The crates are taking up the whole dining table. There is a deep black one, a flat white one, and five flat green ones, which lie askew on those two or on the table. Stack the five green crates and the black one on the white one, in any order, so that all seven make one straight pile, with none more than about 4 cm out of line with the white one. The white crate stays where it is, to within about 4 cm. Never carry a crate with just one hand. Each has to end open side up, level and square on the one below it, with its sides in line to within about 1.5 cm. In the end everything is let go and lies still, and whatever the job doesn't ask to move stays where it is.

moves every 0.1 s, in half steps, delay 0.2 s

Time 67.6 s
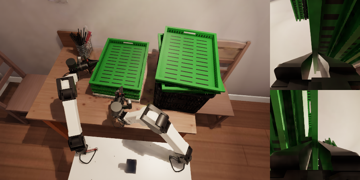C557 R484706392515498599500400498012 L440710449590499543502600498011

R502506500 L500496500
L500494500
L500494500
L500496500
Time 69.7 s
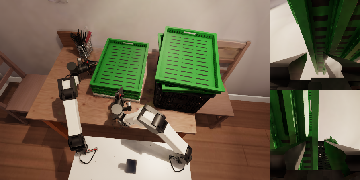C557 R484711391516496599500400496037 L440714448590495542502600507036

R497504486 L488508497492500499500
R496502474 L478506496
R497496462 L463496493
R501486460 L455486494
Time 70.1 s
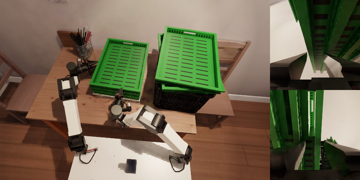C557 R483713389516497599497400497037 L438715448590496543503600502036

R522466470500500502500 L474454498
R539452483 L494432504504498500500
R554436493498500502500 L520410504
R560430495498498500500 L537398505
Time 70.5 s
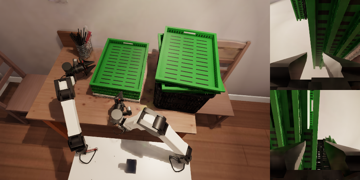C557 R486708383515497599497400497037 L432710447590497543504600500036

R562426495 L554404501504498498500
R562426495498496502500 L564414499
R556436495 L568430496
R552444496 L566438496
